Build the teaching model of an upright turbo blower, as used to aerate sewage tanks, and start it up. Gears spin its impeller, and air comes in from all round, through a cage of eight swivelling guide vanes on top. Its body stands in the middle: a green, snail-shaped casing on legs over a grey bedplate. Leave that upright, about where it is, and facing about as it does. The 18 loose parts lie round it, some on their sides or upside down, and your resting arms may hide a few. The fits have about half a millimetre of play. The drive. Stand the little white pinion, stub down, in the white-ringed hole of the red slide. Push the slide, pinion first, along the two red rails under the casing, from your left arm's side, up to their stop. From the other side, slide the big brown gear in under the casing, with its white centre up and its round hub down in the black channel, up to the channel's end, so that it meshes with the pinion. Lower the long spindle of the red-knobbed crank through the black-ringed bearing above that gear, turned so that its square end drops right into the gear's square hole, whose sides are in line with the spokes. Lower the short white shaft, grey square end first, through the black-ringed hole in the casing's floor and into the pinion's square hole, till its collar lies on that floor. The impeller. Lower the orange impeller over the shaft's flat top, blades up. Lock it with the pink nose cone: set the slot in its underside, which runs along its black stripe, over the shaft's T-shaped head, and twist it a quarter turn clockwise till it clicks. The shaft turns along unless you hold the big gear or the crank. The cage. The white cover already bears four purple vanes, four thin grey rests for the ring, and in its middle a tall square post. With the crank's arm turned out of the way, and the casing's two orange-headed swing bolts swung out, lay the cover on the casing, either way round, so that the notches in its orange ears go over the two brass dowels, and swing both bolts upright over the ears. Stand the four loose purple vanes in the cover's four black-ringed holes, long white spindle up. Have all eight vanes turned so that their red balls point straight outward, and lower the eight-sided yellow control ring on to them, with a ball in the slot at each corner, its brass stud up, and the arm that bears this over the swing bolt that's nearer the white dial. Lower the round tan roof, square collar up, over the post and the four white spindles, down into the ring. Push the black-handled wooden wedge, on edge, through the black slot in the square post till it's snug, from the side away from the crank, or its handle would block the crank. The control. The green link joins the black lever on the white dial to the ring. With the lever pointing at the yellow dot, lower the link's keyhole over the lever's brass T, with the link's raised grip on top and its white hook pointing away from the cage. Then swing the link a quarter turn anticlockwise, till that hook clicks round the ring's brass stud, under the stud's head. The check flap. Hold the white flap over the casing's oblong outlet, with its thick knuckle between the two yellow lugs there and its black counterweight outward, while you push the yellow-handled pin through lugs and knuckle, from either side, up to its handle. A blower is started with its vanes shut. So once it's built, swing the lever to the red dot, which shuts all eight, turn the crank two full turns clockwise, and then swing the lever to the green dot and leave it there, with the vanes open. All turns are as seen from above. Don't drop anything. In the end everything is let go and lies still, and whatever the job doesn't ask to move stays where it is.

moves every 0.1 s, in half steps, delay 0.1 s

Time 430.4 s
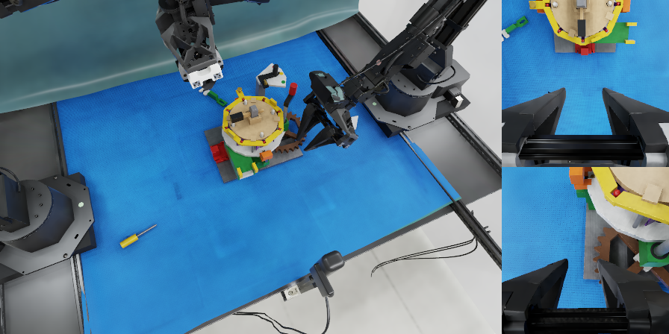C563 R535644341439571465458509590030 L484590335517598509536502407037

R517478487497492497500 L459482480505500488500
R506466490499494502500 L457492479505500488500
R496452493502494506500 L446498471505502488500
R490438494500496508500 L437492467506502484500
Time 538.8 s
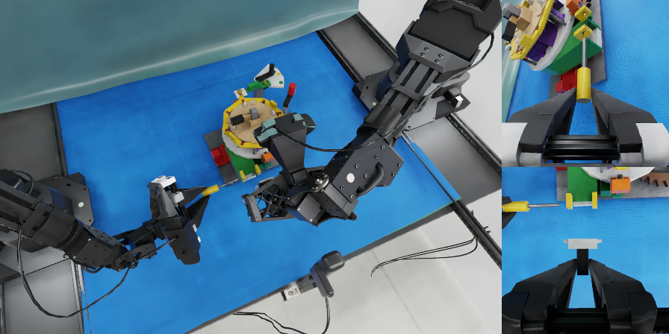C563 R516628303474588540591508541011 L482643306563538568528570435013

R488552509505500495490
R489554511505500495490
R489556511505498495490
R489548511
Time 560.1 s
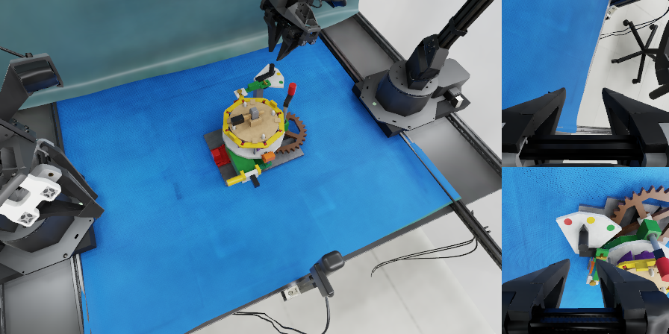C563 R522620386476596487556502417027 L454589278557581486557449436037

R500506500
hold
hold
hold
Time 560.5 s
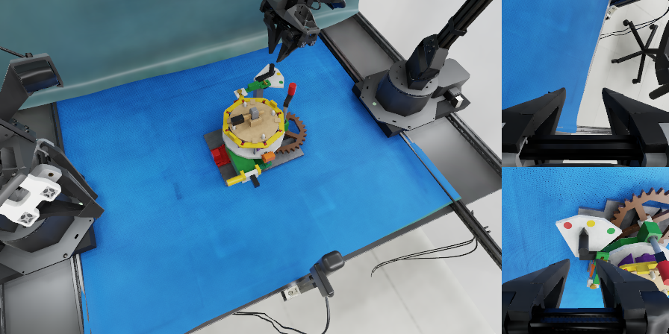C563 R522622386477596486556502417027 L454589278557581486557449436037

hold
R495520497
R492538492
R493532491
R493530491
R493532489
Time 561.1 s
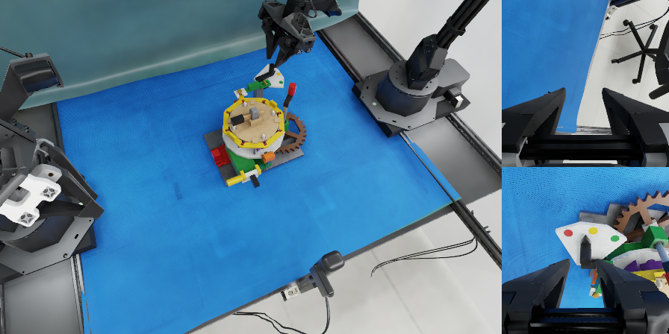C563 R521626386477596487555502416027 L454589278557581486557449436037

R495526489
R493514498
R489504505500494500500
R491500507
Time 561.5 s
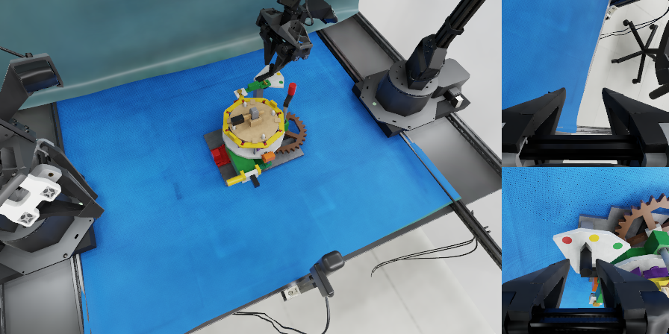C563 R520631386477596486555501417027 L454589278557581486557449436037

R488492508501484502500
R484490511499470502500
R482490511499462502500
R480490512499462502500
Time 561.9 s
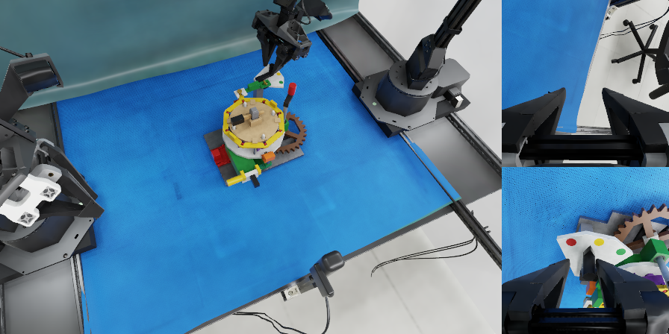C563 R520632387480597483566500425027 L454589278557581486557449436037

R478490512501462504500
R477488513501460504500
R480488512501476504500
R484488509499492504500
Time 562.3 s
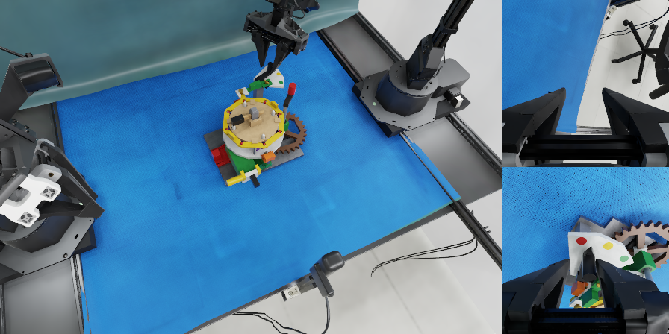C563 R518632389486597479583500444027 L454589278557581486557449436037

R487488506
R487486506
R489486505
R489486505
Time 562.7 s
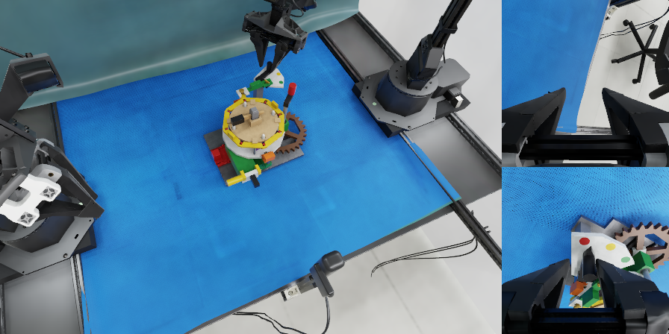C563 R518632389486597478584499445027 L454589278557581486557449436037

R489488505
R492492502
R496494501
hold
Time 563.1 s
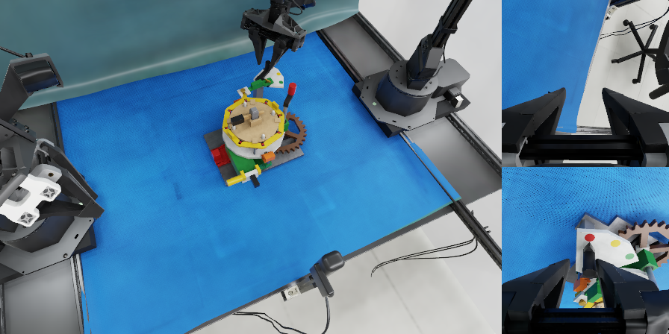C563 R517631389485596478584501445027 L454589278557581486557449436037

hold
R506488498500504500500
R514478496502508499500
R515462500502508501500
R515458502
R516454489504488499500
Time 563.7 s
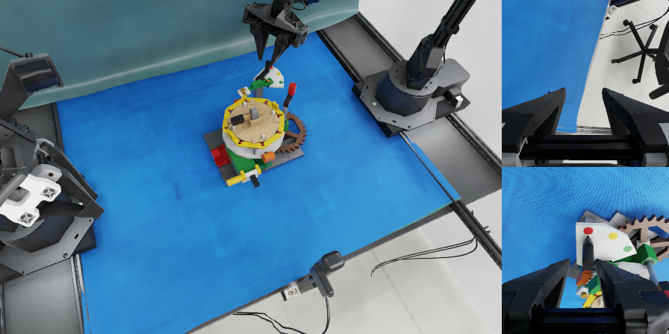C563 R518627390483596479582502442027 L454589278557581486557449436037

R515448477506476498500
R515454463510464497500
R515460450510456497500
R518470445512452497500
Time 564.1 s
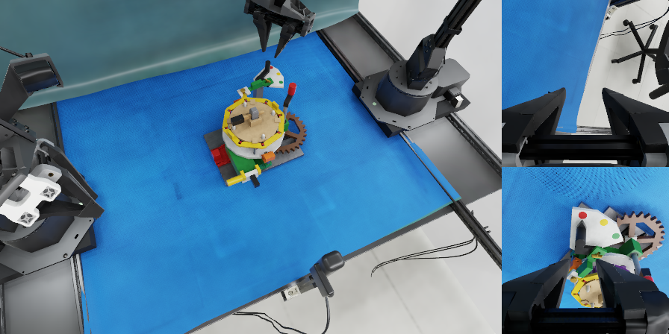C563 R519619387486597481588504453027 L454589278557581486557449436037

R519474447512454497500
R519478449512454499500
R520480451512454499500
R522482452514454498505
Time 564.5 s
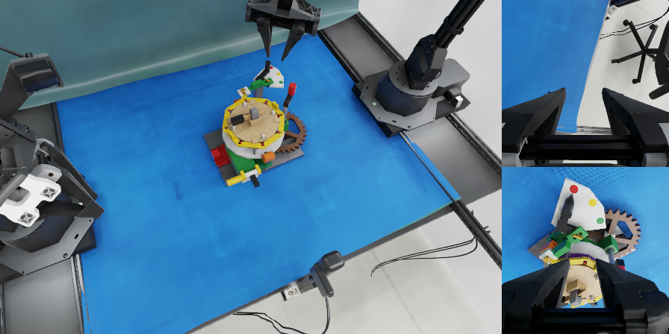C563 R522615380492598484598505479027 L454589278557581486557449436037

R522482452514454498505
R522484452514454498506
R523486454512454499500
R524492458512456499500
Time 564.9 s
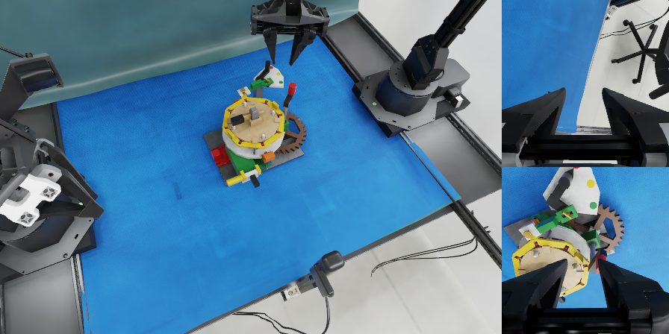C563 R525612373496599490600505507032 L454589278557581486557449436037

R523494463512460499500
R519496470510470497500
R516504477508476498500
R512506484506480498500
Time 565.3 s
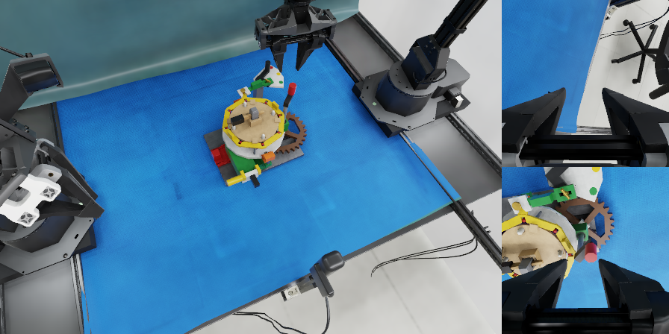C563 R527611368498600495596504528033 L454589278557581486557449436037

R512512484506482498500
R515514486506484498500
R519516485505484496500
R519518485505484496500
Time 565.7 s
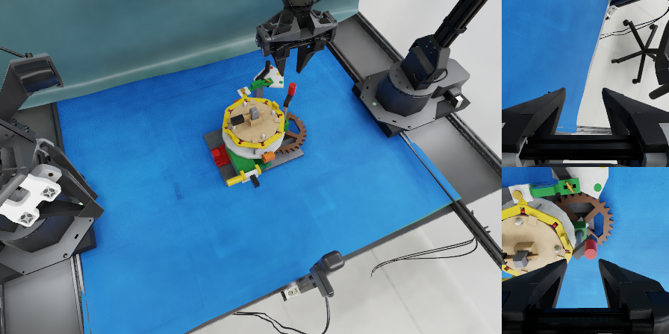C563 R527612366497600497593504536033 L454589278557581486557449436037

R516514489505488496500
R513512494503492497500
R514510496503496497500
R512508497
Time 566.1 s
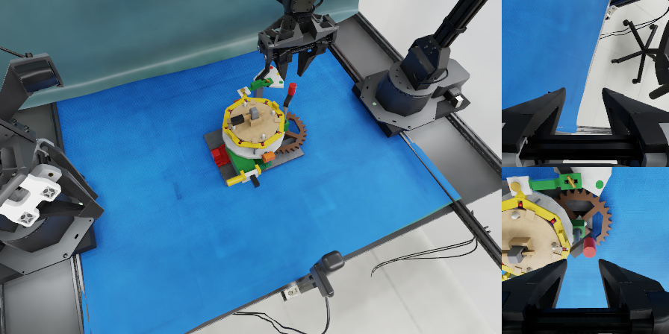C563 R528613365498600498591503541033 L454589278557581486557449436037

R512508497
R512508497
R512506497
R506504498
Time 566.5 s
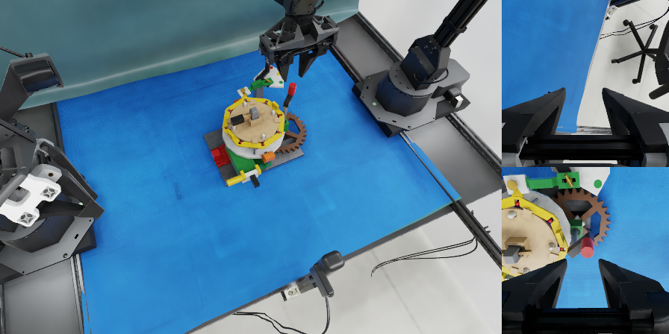C563 R529613365498600499591502542033 L454589278557581486557449436037

hold
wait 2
R502516499
R502526499
R500530500
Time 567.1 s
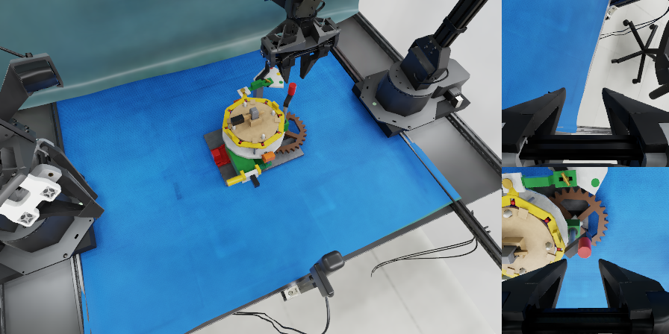C563 R530615365499600499591502542033 L454589278557581486557449436037

R500528500
R498524499
R498524499
R498524501
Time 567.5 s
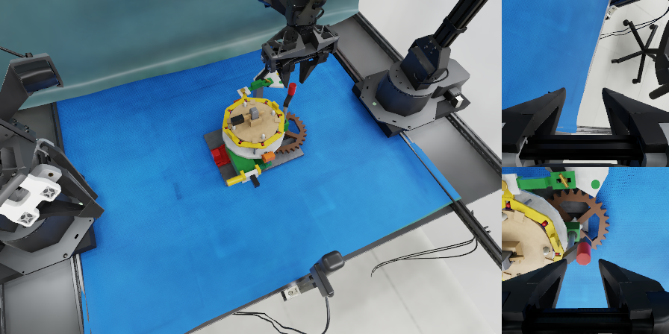C563 R530618365498600499591503542033 L454589278557581486557449436037

R498526501
R498522501
R500520500
R498518501
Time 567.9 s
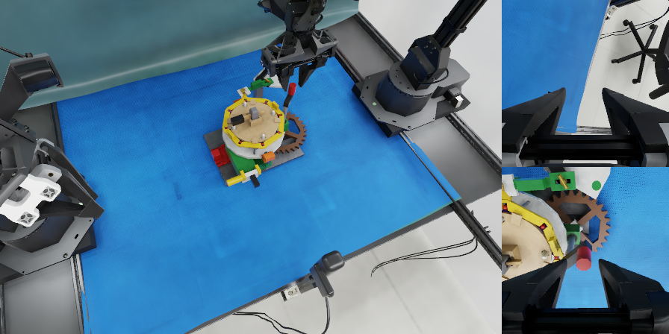C563 R530621365498600499591503542033 L454589278557581486557449436037

R498514501
R498512501
R500510500
R500510500
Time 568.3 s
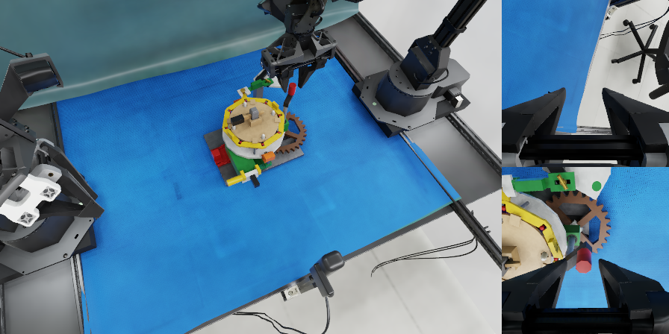C563 R530621365498600499591503542033 L454589278557581486557449436037

R498508501
R498508501
R500506500499500498466
R500504500499500498466
R498502501499500498479
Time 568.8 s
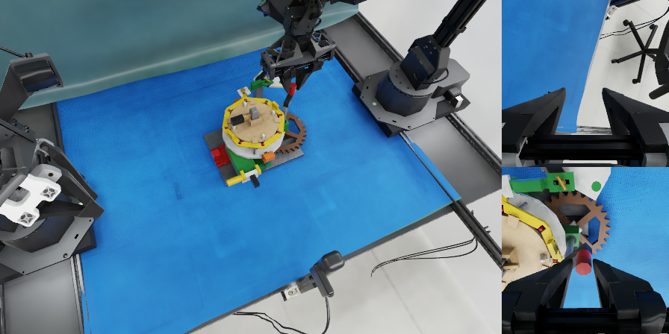C563 R530622365499600499591502542018 L454589278557581486557449436037

R498502501500500500485
R500502500500500500485
R500502500500500500485
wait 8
R511502493
R523500487
R531502477
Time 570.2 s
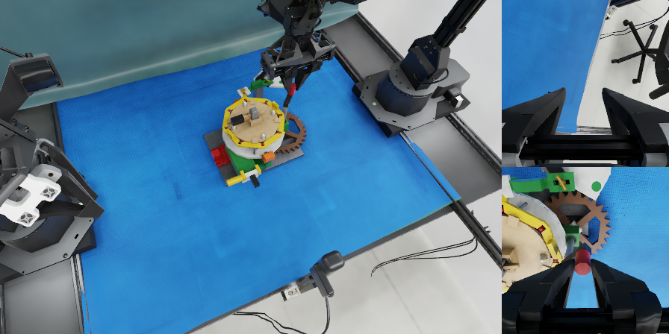C563 R530622365498600499591502542015 L454589278557581486557449436037

R530500467
R522502461
R513502457
R502502456
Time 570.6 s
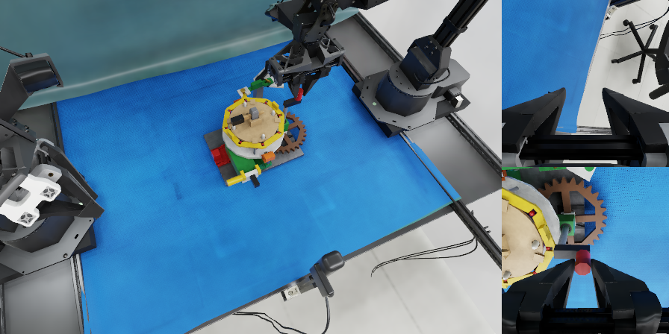C563 R534622360498600499591502541015 L454589278557581486557449436037

R491502459
R480500464
R475502470
R469500477
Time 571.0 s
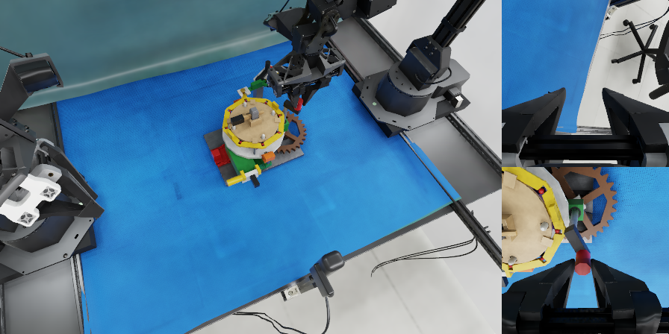C563 R532622353499600499591502542015 L454589278557581486557449436037

R465500485
R461500494
R461500500
R461500511
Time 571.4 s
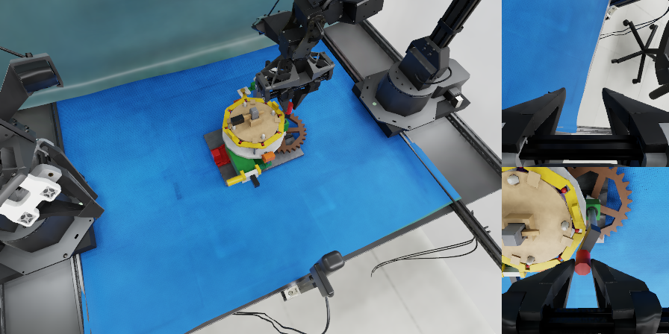C563 R526622351499600499591501542015 L454589278557581486557449436037

R464500518
R468500525
R471500531
R481500536
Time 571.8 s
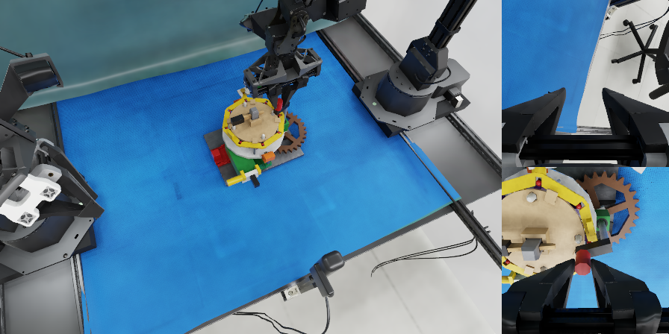C563 R521622354500600499591501542015 L454589278557581486557449436037

R484500542
R494500545
R503500547
R513500548
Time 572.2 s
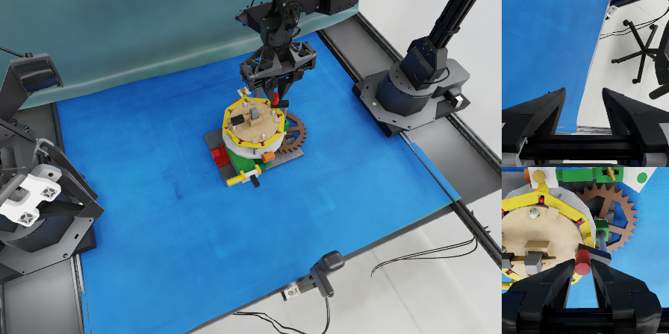C563 R520622358500600498590501543015 L454589278557581486557449436037

R521498548
R531500539
R538498531
R542500517
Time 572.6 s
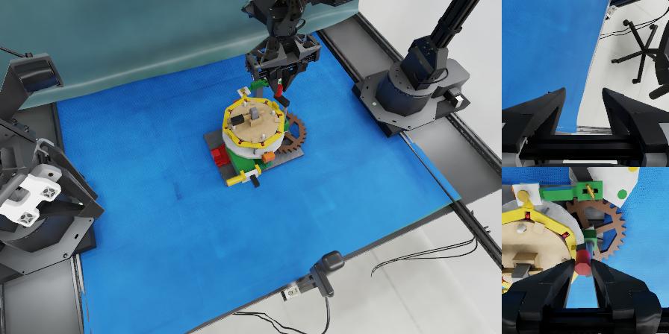C563 R523622364498600498591502542015 L454589278557581486557449436037

R544498509
R543498497
R543500490
R538502479
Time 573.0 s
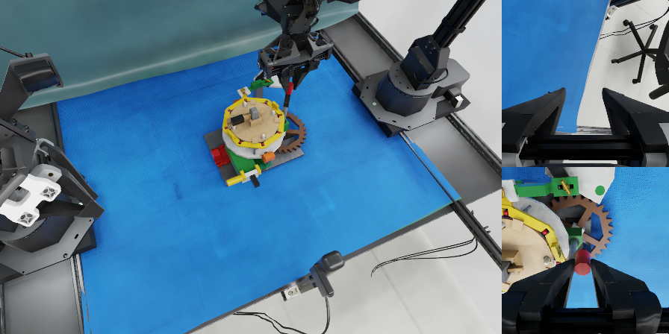C563 R529622365498600498591502542015 L454589278557581486557449436037

R533500470
R524500466
R519500462
R507502459
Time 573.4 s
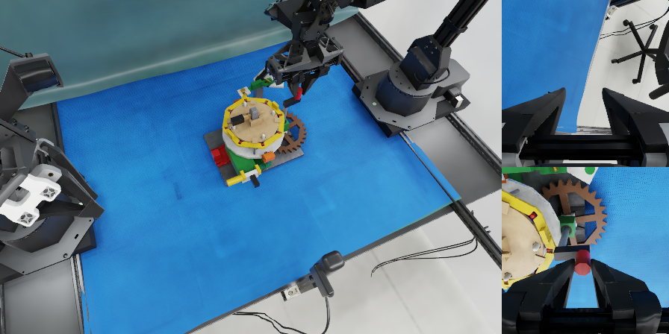C563 R533622361498600499591502541015 L454589278557581486557449436037

R499502457
R487500462
R478502467
R472500474
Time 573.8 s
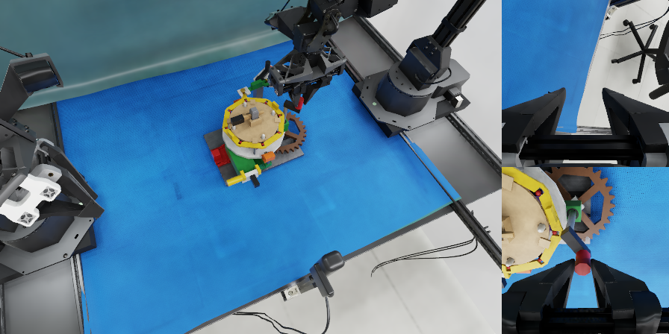C563 R533622354499600499591502542015 L454589278557581486557449436037

R466500480
R462500490
R460500497
R460500507
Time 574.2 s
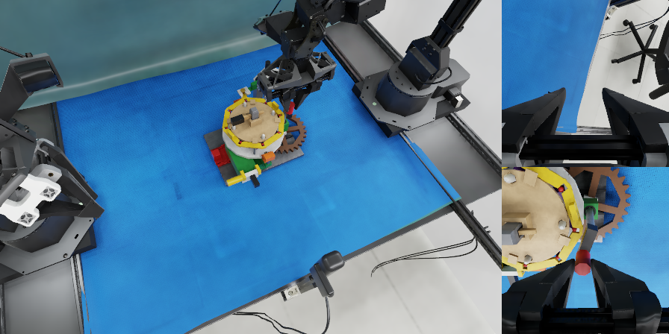C563 R527622351499600499591502542015 L454589278557581486557449436037

R462500513
R467500522
R468500527
R476500534
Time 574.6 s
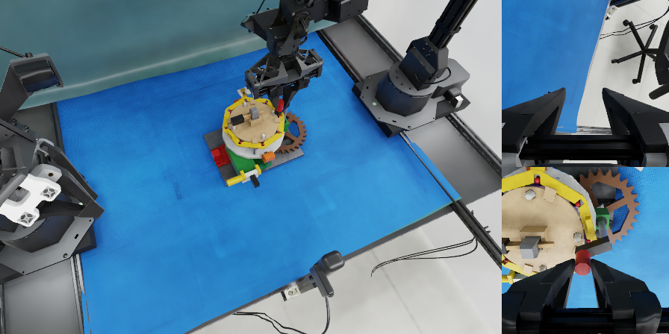C563 R522622353499600499591501542015 L454589278557581486557449436037

R481500538
R491500542
R498500546
R509500547
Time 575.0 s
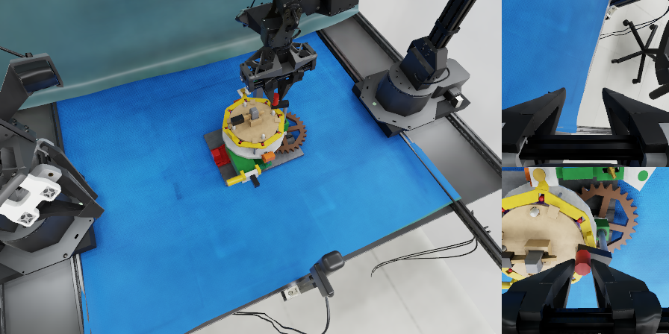C563 R520622358500600498590501543015 L454589278557581486557449436037

R516500550
R526500543
R534500534
R540500524
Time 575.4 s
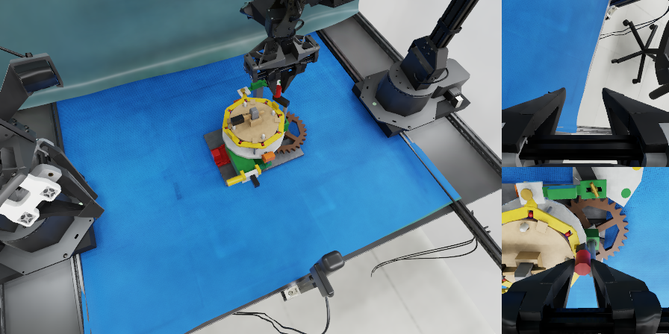C563 R522622364498600498591502542015 L454589278557581486557449436037

R544498515
R531500508
R529500498
R526500495
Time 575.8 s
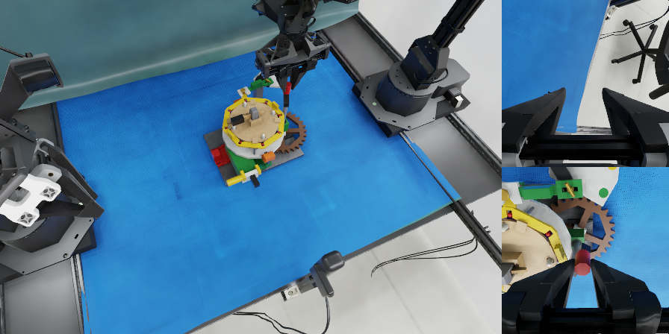C563 R527622366498600498591502542015 L454589278557581486557449436037

R527500493
R521500492
R516500489
R515500488
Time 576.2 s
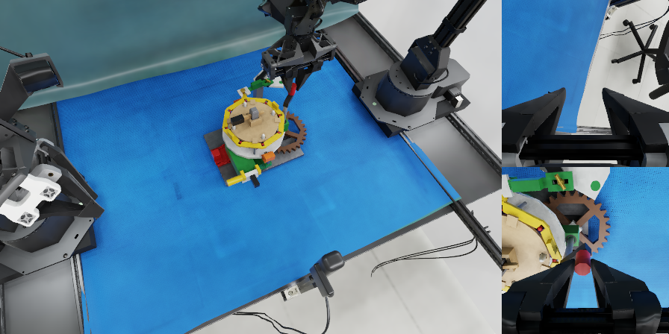C563 R530622365498600498591502542015 L454589278557581486557449436037

R516500483
R518500483
R516500481
R512500484
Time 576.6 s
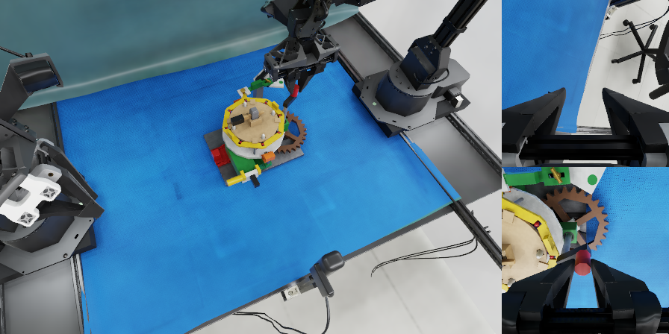C563 R532622364498600499591502541015 L454589278557581486557449436037

R508500490
R508502490
R508502490
R508502490
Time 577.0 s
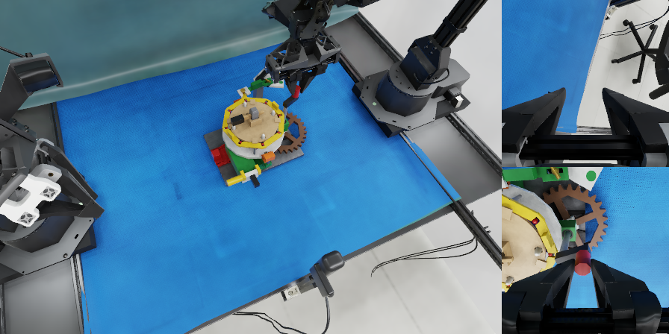C563 R532622363498600499591502541015 L454589278557581486557449436037

R506500492
R506502492
R506502492
R506502492
R506502492
R506502492
R506502492
R506502492
R503500495
R500500500
R500500500500498500521
R502500499500498500521
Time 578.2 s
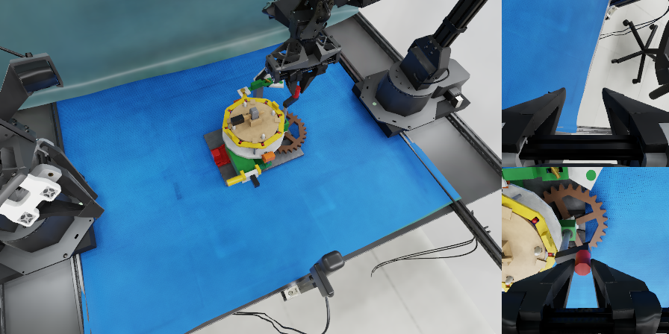C563 R532622363499600499591502542016 L454589278557581486557449436037

R502500499500498500517
hold
hold
hold
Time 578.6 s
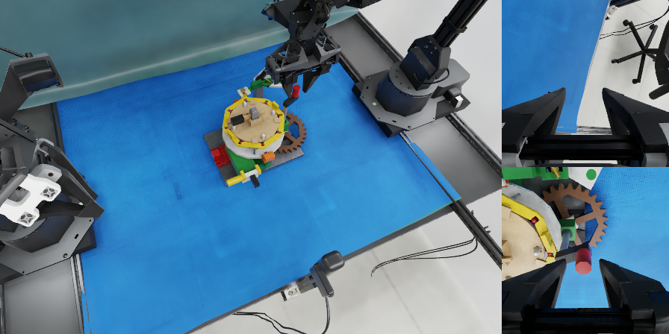C563 R532623363499600499591501542035 L454589278557581486557449436037

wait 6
R500484500
R500474500
R498462499
R493454498
R488452503499488502500
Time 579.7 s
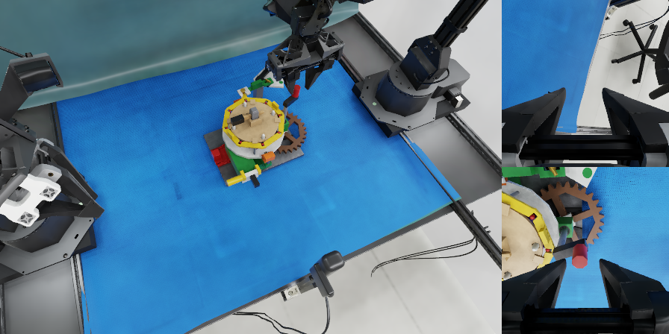C563 R533620363500600499591500542035 L454589278557581486557449436037

R484450509499474502500
R479458514499464502500
R478466518499462502500
R476478519499460502500
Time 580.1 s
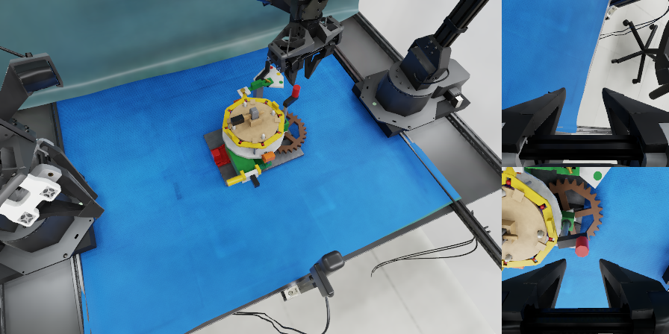C563 R532613364500600499581500558035 L454589278557581486557449436037

R477484521499458502500
R477490521501458502500
R477494521500460500500
R477494521500460500500
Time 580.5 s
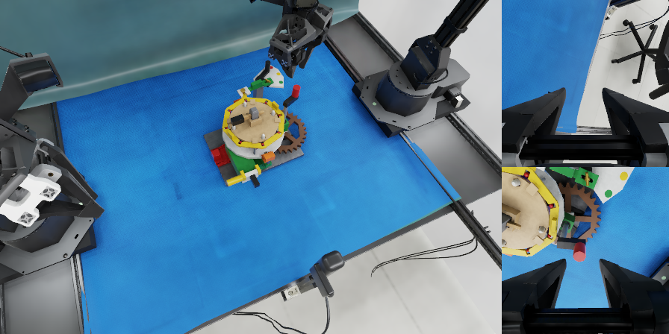C563 R529611368500600499562501579035 L454589278557581486557449436037

R477494523500458500500
R475496523500458500500
R477498523498458501500
R477500523499460502500
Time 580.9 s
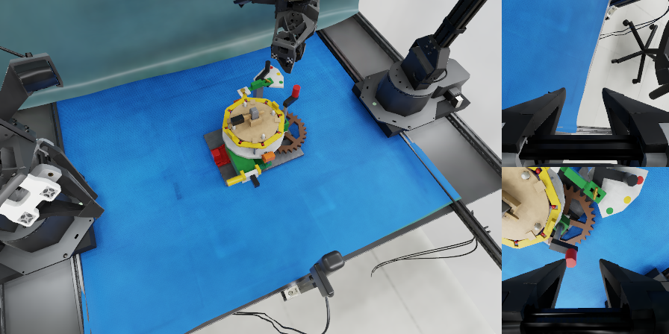C563 R525610371501600499537501593035 L454589278557581486557449436037

R477500523501460502500
R475500523501460502496
R475500523500458500500
R477500523499458502500
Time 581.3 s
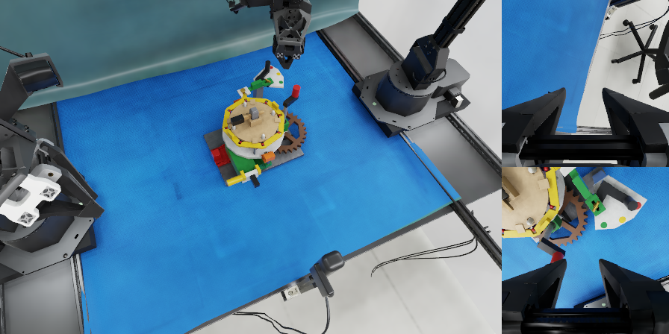C563 R523611374501600499510501600033 L454589278557581486557449436037

R478502525499460502500
R477502523499460502500
R477504523500460500500
R478504525499458502495
